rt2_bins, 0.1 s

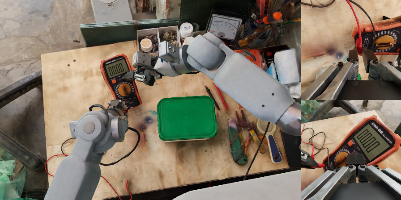R 516 67 98, 17 75 -64, 98 -21 0, 0. L 422 77 74, 41 -24 -88, 90 -1 43, 10. Camera 98 63 1075, 32 -6 -94, -19 -98 0

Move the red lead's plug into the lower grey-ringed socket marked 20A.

0 128 128 128 128 128 128 255 127 129 128 126 128 125 255
